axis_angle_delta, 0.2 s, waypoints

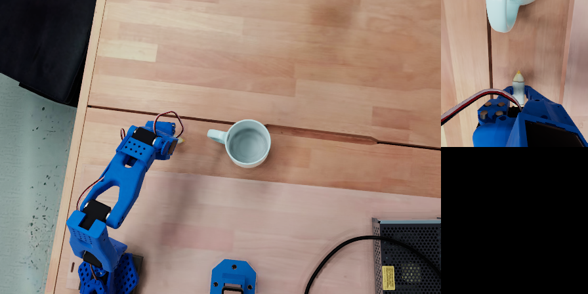R 251 -54 31, 14 -3 -99, -99 -9 -13, 14. Camera 168 -233 853, 10 10 -99, 20 -98 -8

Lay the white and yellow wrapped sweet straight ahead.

position: 1.4 4.3 0.3; rotation: 0.38 -0.28 -0.88 4.0; gripper: 0.0
